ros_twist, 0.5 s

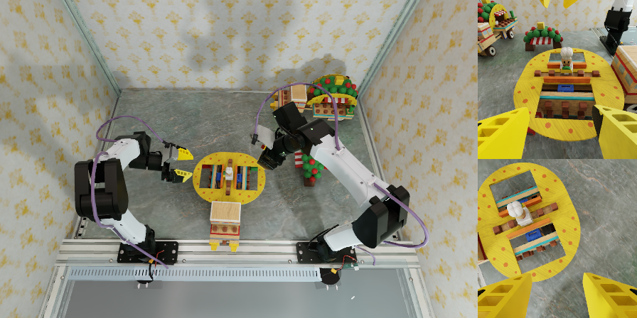R 268 -86 214, 21 47 -86, 91 -42 -1, 48. L 259 166 155, 2 -96 -27, -100 -2 1, 60. Camera -165 3 954, 49 -1 -87, 0 -100 1

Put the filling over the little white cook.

right_twist: {linear: {x: 0.038, y: -0.104, z: -0.006}, angular: {x: 0.01, y: 0.01, z: 0.01}}
right_gripper: {position: 0.048}
left_twist: {linear: {x: 0.000, y: 0.000, z: 0.000}, angular: {x: 0.00, y: 0.00, z: 0.00}}
left_gripper: {position: 0.060}
